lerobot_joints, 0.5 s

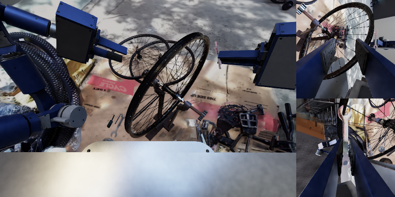R joints -70 55 120 -133 105 95 73, 425 -207 651, 40 86 -31, -11 -29 -95, 9. L joints -132 -112 90 -116 -51 124 -50, 481 89 614, 8 -87 -49, -13 -49 86, 33. Torso joints 16. Base. Camera 120 2 918, 54 0 -84, 0 -100 0
{"right_j1.pos": -70.4, "right_j2.pos": 55.5, "right_j3.pos": 120.1, "right_j4.pos": -133.3, "right_j5.pos": 105.5, "right_j6.pos": 94.5, "right_j7.pos": 73.0, "right_grip.pos": 11, "left_j1.pos": -132.1, "left_j2.pos": -111.8, "left_j3.pos": 89.6, "left_j4.pos": -115.8, "left_j5.pos": -51.3, "left_j6.pos": 123.5, "left_j7.pos": -50.2, "left_grip.pos": 38, "t1.pos": 15.9, "forward.pos": 0.0, "left.pos": 0.0, "turn_left.pos": 0.0}

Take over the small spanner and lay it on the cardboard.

{"right_j1.pos": -60.4, "right_j2.pos": 69.6, "right_j3.pos": 101.7, "right_j4.pos": -133.2, "right_j5.pos": 90.0, "right_j6.pos": 83.2, "right_j7.pos": 76.6, "right_grip.pos": 0, "left_j1.pos": -128.2, "left_j2.pos": -125.3, "left_j3.pos": 87.0, "left_j4.pos": -119.7, "left_j5.pos": -49.8, "left_j6.pos": 112.1, "left_j7.pos": -56.1, "left_grip.pos": 38, "t1.pos": 15.9, "forward.pos": 0.0, "left.pos": 0.0, "turn_left.pos": 0.0}
